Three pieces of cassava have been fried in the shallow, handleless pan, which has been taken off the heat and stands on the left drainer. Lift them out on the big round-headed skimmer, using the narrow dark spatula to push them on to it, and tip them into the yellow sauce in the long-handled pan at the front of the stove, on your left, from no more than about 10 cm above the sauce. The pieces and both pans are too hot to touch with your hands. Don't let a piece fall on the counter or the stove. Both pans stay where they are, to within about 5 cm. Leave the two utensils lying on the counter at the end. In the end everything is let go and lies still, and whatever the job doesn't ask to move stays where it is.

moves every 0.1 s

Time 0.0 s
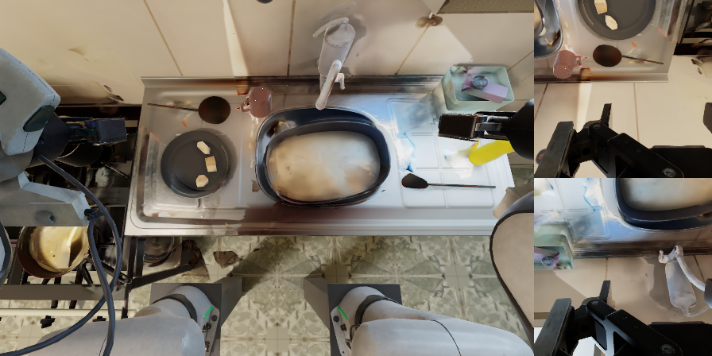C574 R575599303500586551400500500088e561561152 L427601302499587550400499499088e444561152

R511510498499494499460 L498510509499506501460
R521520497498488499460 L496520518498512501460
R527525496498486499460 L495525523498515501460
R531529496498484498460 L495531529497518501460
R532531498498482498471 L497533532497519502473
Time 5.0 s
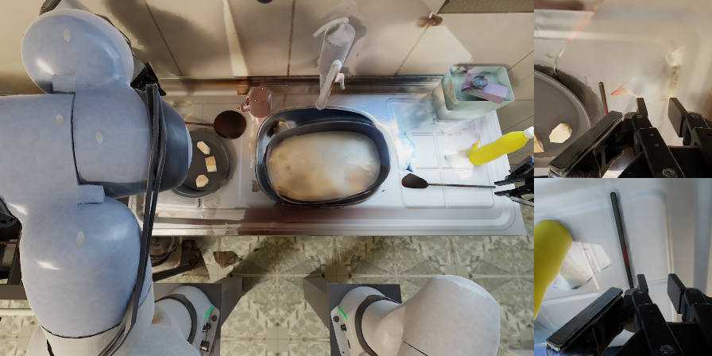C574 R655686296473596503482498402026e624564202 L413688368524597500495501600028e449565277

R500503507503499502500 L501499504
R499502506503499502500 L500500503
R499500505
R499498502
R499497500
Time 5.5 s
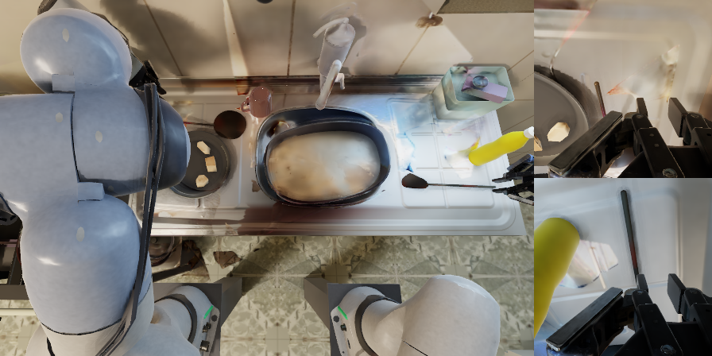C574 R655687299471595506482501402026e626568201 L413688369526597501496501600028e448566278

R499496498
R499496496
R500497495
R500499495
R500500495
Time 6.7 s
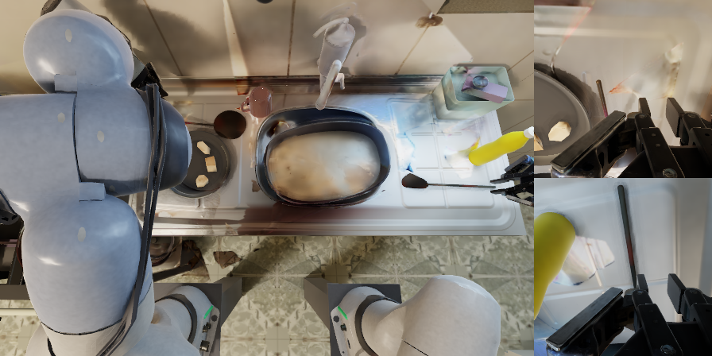C574 R653688298471595504485500401026e627568201 L415689368526596500496501600024e449566278

R474537515 L538508464
R480531516 L532503468501497501500
R482529517 L526505470501497500500
R486526516502502501500 L519507474501497500500
R487525515502502501500 L514510477501497500500
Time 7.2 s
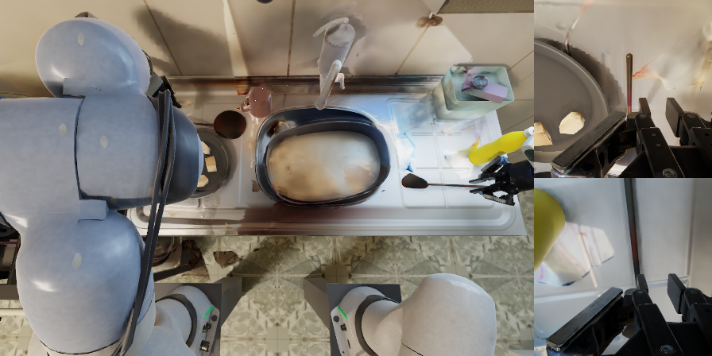C574 R645697300472596502487498401026e628570205 L424694360526596499495502600023e453562274

R488524514502502501500 L512511480
R491523514503503501500 L510506485
R495521513503503501500 L507501489
R498520511502504501500 L505497492
R499518510502504501500 L504495493
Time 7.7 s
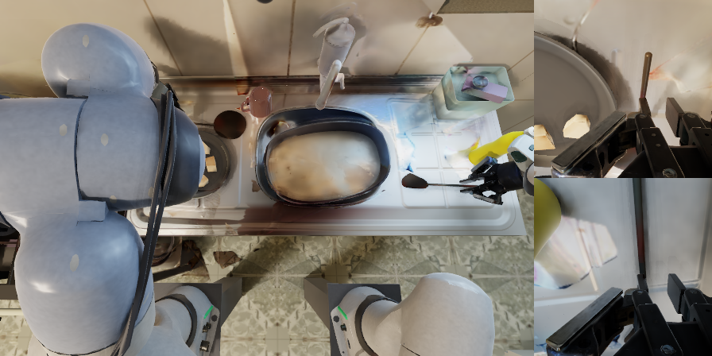C574 R643702301472596502488498401026e630573207 L426697358526596499494503600023e453562274

R500517510502504501500 L504495493
R500517511502503501500 L504495493
R501515511502503501500 L505495493
R501514511502503501500 L504495495
R502513511502504501500 L503497497
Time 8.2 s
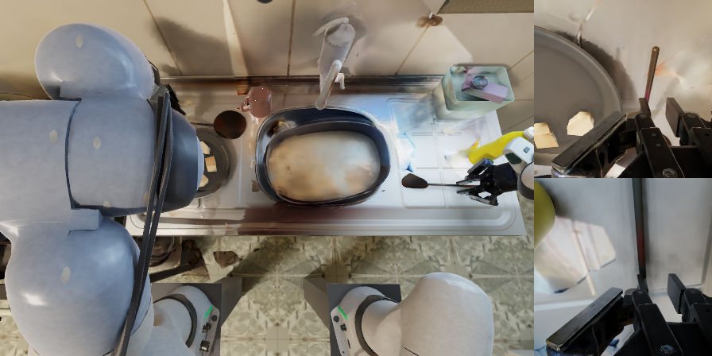C574 R642705301471596502488498401026e631574207 L427696356526597501494501600023e453560272

R503511511502504501500
R504510511502504501500
R504510511502503500500 L498502501
R503510511502503500500 L498502502
R503510511502503500500 L498502502
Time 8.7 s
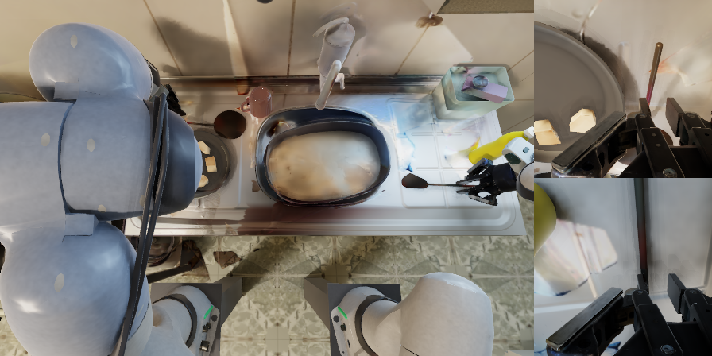C574 R642706302472596503487499401026e632575207 L427695356526596501493501600023e453559271

R502509509501503501500 L498502502
R501506507 L498502502
R501503504 L498502502
R501500502 L498502502
R501498499 L498502502
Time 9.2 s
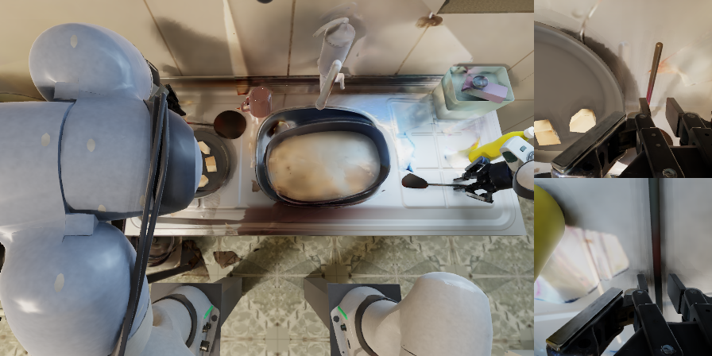C574 R642708305470595505485500401026e633578208 L427695356526596501493501600023e453559271

R501497498 L498502502
R500497497 L498502502
R500497497 L498502502
R500497497 L498502502
R500497497 L499501502
R500497497 L499501502
R500497497
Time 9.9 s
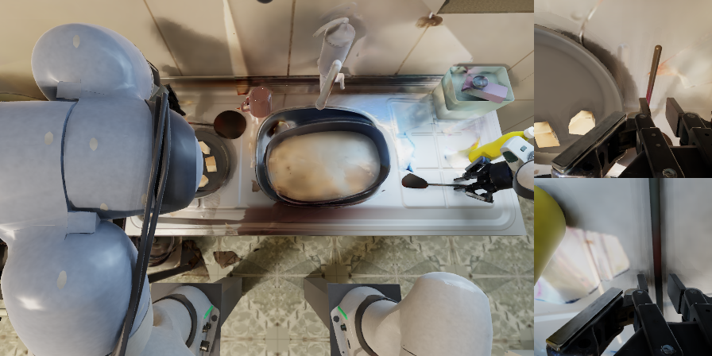C574 R643708305471595505485500401026e633578208 L427696356526597501494501600023e453560272

R500497497
R500497497
R500498497
R500498497
R499498497
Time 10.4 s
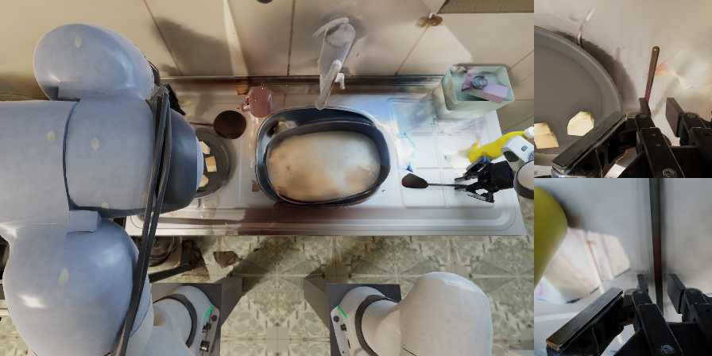C574 R643708305471596505485500401026e633578208 L427696356526597501494501600023e453560272

R499499497
R498499497
R498500498
R498500498
hold
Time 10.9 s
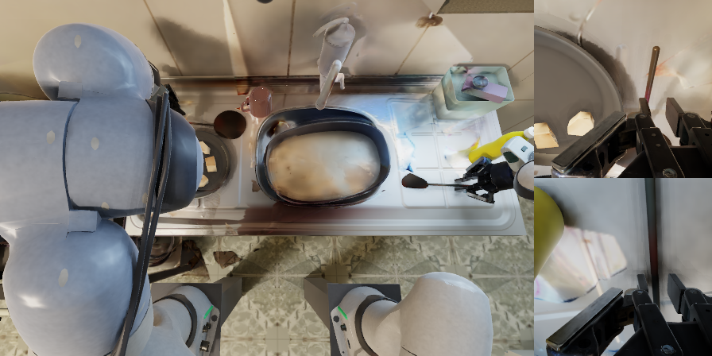C574 R643708304471596504485500401026e633577208 L427696356526597501494501600023e453560272

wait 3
R500501501 L502504499
L503508499
R500502501500500500474 L504513499
R500502501500500500474 L504516499500501500500
R500502501500500500476 L502514500
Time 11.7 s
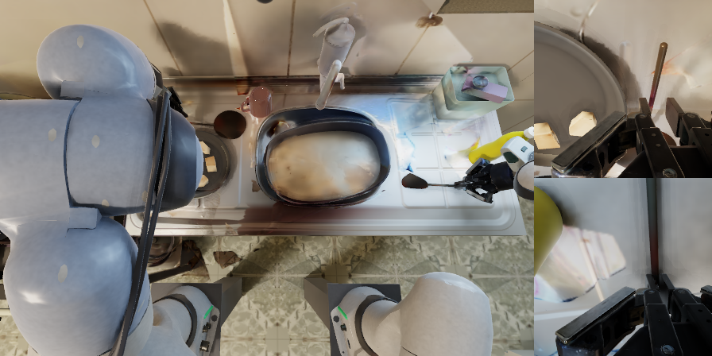C574 R643708304471596504485500401007e633577208 L428699355527596499494502600023e453561273

R500502501500500500491 L501513502
R500502501500500500495 L501512504
R500502501500500500495 L501512505
R500502501500500500495 L501512504
L501513504
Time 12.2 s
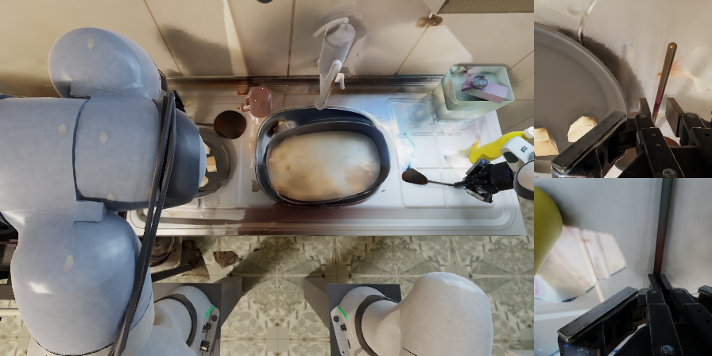C574 R643708304471596504485500401006e633577208 L430702354527596499495502600023e453563274

L500513504
L500511504
L499508505
L498505505
L498503505
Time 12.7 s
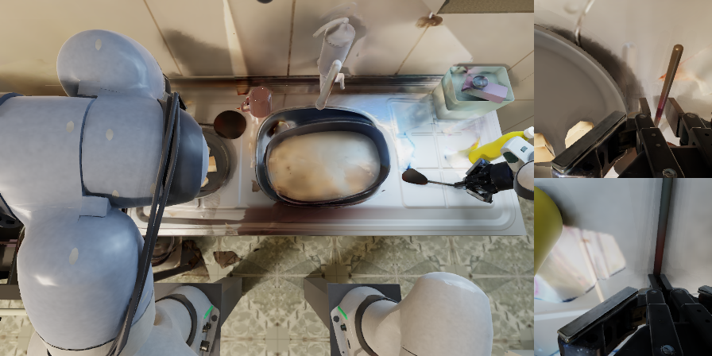C574 R643708304471596504485500401006e633577208 L430704354527596499495503600023e454564275

L498502504
L498503504
L498503503
L499503502
hold
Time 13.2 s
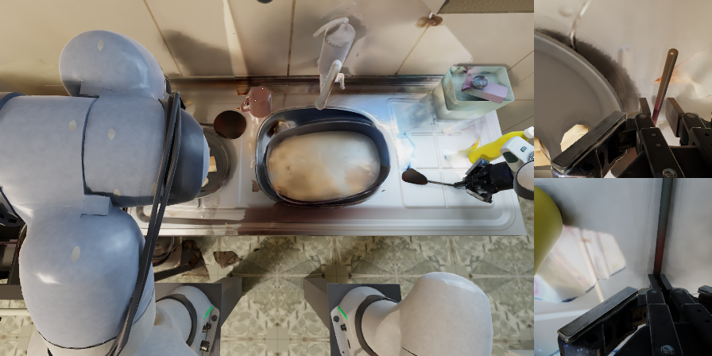C574 R642708304471596504485500401006e633577208 L430705355526596500495501600023e454564276

hold
hold
hold
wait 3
R500493500 L500499499500501500476
R500484499 L500499499500501500476
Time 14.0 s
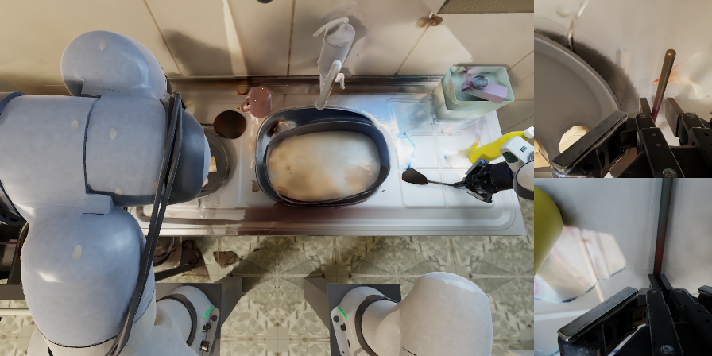C574 R642708304471596504485500401006e633576208 L430705356526597501495501600015e454565276

R498470495500501497495 L500499499500501500477
R495456492499502494495 L500499499500500500493
R492444486498503492495 L500499499500500500493
R492452480497502492495 L500499499500500500493
R482457475496501492495
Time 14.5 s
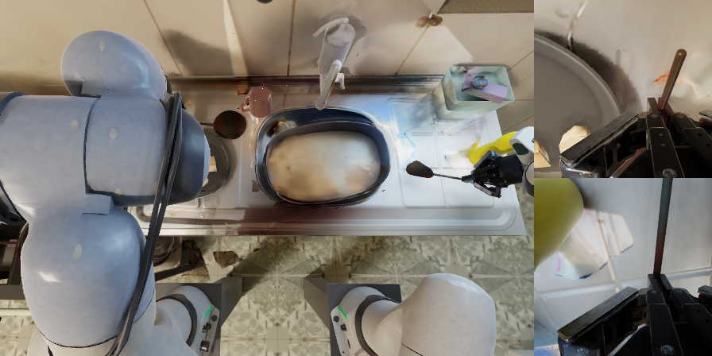C574 R642696305477597506482502402006e628570205 L430705356526597501495501600007e454565276

R471463473496502492495
R462463475496502493495
R454470477497502493495 L500493499
R451477478497502494495 L500486499
R448485478497503495495 L500480499
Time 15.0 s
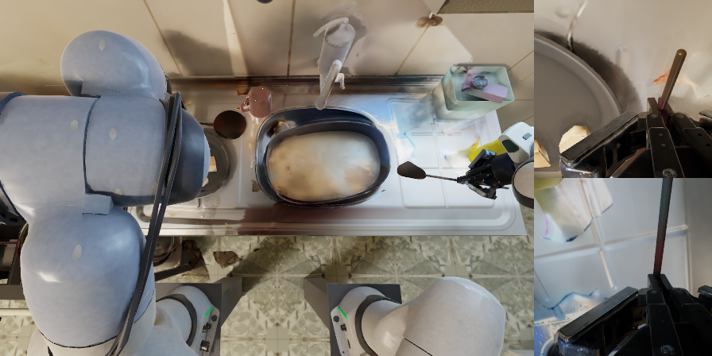C574 R629685302484599505481501402006e618558201 L430705356526597501495500600007e454564276

R460491481497502497495 L500480499
R461493481498502497495 L500473496
R460493483498503497495 L499468491
R455492483498503497495 L498463487
R463494484498503498495 L500468485
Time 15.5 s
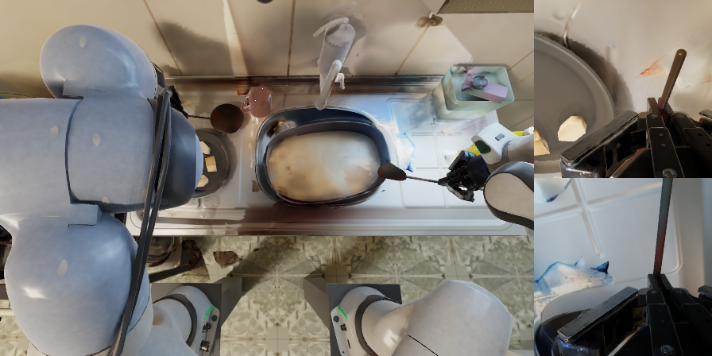C574 R613682299487599504479501402006e610552199 L428697358526597503496498600007e453561273

R462496483498502498495 L497471478497499501493
R461497483498503498495 L494475472497498501493
R455496483498503497495 L491476468497498502493
R464498484497502498495 L493480471497498502493
R463499483497502497495 L492482470497498502493
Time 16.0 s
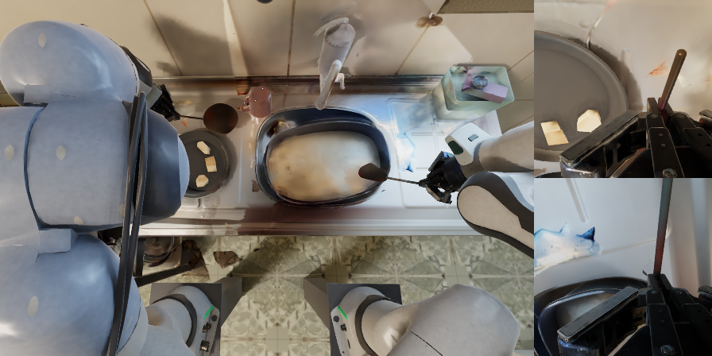C574 R599679297490599504477502403006e605548197 L424691354525597503495498600007e451555268

R462500483497502497495 L490485469497497502493
R456499483497503497495 L486487466498497503493
R465501484498502498495 L489489471498497503493
R463503485498502498495 L489488470498498503493
R461504487498502499495 L489487470498498503493
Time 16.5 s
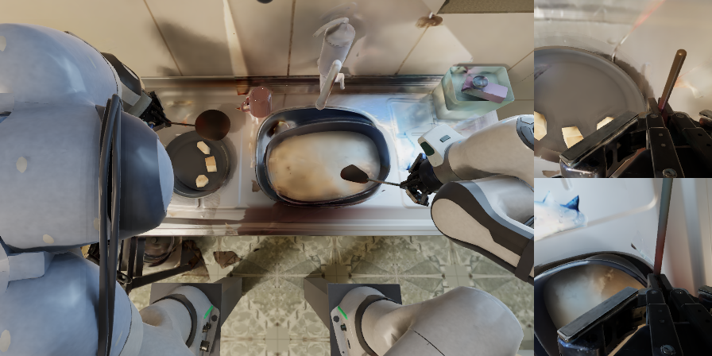C574 R586677296492600504476502403006e601546196 L419689347524597503492499600007e449552264

R455505488498503499495e491493508 L486486468499497503493
R464505489498502499495e493494507 L490487473499497503493
R461507490497502500495 L490487471499497502493
R458507493 L490488470499498503493
R452507494498502499495 L487488468499497503493
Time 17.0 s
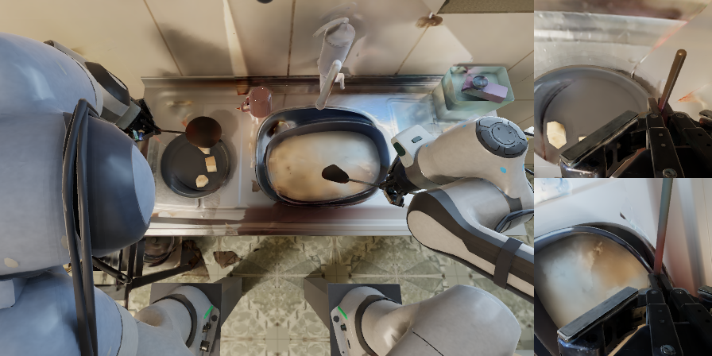C574 R571676295493600504473502404006e600545199 L412687339520598503490499599007e446548259

R461507493 L491489473499497502493
R461509492497502499495 L491489473499497502493
R461511491496502499495 L490489472499497502493
R455511492496503499495 L488490470499497503493
R464511492496502499495 L492491475500498502493
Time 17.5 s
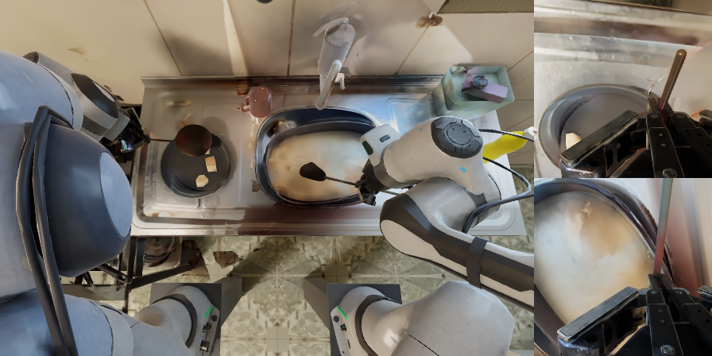C574 R555676296493600505472503404006e598543206 L405686331517598503487499599007e444545255

R463512492496502498495e477487531 L492491474500497502493
R463512492496502498495 L491491474500497502493
R458511494497503499495 L488491471500497503493
R467510495497503498495 L493491476500498502493
R468510497497503497495 L493491475500497502493
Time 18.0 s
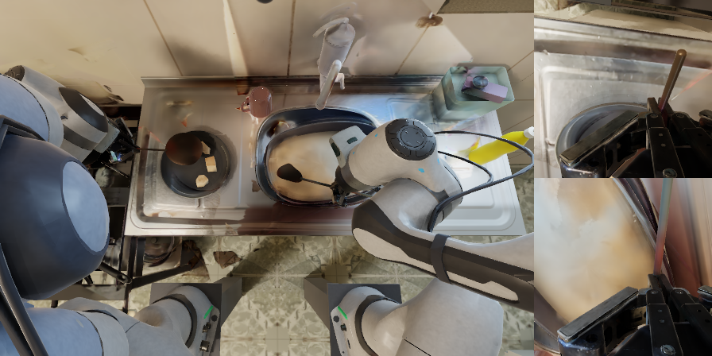C574 R539677295492600504470502405006e594540215 L399685323514599503485499599007e441542250

R467510499497503497495 L493491475500497502493
R461511500497503497495 L489491473500497502493
R470511500498502497495 L494491478
R469512501498502496495 L500492485
R468513502498502496495 L505493491
